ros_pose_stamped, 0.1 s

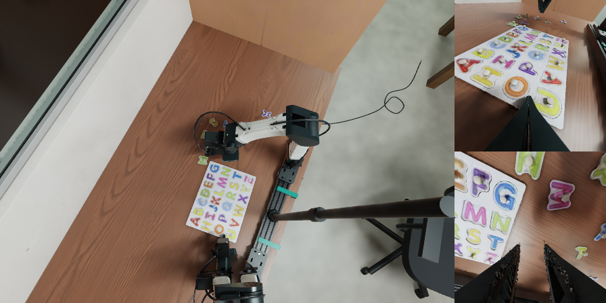R 274 -165 71, 7 1 -100, 48 -88 3, 36. L 155 165 19, 34 -81 -47, -89 -44 13, 0. Camera 166 119 1115, 11 -27 -96, -92 -39 0
right_pose: {position: {x: 0.2738, y: -0.1646, z: 0.0715}, orientation: {x: 0.968, y: 0.247, z: 0.033, w: 0.005}}
right_gripper: {position: 0.0364}
left_pose: {position: {x: 0.1547, y: 0.1650, z: 0.0189}, orientation: {x: 0.747, y: -0.422, z: 0.405, w: 0.317}}
left_gripper: {position: 0.0000}

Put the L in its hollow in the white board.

right_pose: {position: {x: 0.2861, y: -0.1948, z: 0.0782}, orientation: {x: 0.984, y: 0.169, z: 0.063, w: 0.003}}
right_gripper: {position: 0.0367}
left_pose: {position: {x: 0.1480, y: 0.1735, z: 0.0012}, orientation: {x: 0.774, y: -0.436, z: 0.356, w: 0.291}}
